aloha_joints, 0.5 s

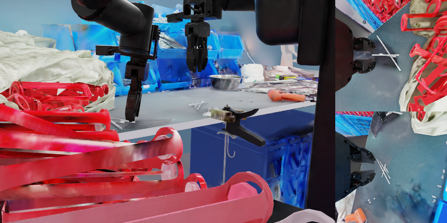R joints -66 -55 71 -112 -163 36 -90, 360 -180 142, -1 0 -100, 0 -100 0, 21. L joints -60 48 -92 -118 141 -20 79, 364 144 21, 11 8 -99, 56 -83 0, 21. Camera -336 820 239, 63 -75 -21, -77 -64 1
[-1.056, 0.839, -1.601, -2.062, 2.467, -0.351, 1.384, 0.26, -1.148, -0.963, 1.246, -1.948, -2.848, 0.632, -1.568, 0.26]

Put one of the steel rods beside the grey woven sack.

[-1.103, 0.838, -1.668, -2.058, 2.499, -0.379, 1.342, 0.00, -1.148, -0.963, 1.246, -1.948, -2.848, 0.632, -1.568, 0.24]
